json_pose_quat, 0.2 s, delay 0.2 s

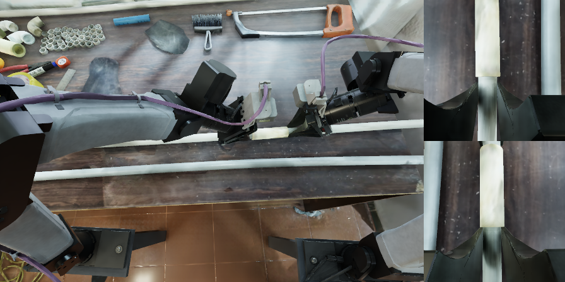R 296 -185 30, -9 80 -59, 99 11 -1, 21. L 284 -71 30, 8 -79 -61, -100 -9 -2, 21. Camera 59 -8 540, 37 5 -93, 5 -100 -3
{"right": {"position": [0.296, -0.185, 0.030], "rotation": [0.341, -0.595, -0.662, -0.300], "gripper": 0.021}, "left": {"position": [0.284, -0.071, 0.030], "rotation": [0.292, 0.659, -0.608, 0.332], "gripper": 0.021}}

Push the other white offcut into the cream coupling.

{"right": {"position": [0.293, -0.187, 0.024], "rotation": [0.336, -0.601, -0.665, -0.289], "gripper": 0.000}, "left": {"position": [0.281, -0.073, 0.023], "rotation": [0.297, 0.668, -0.601, 0.323], "gripper": 0.000}}
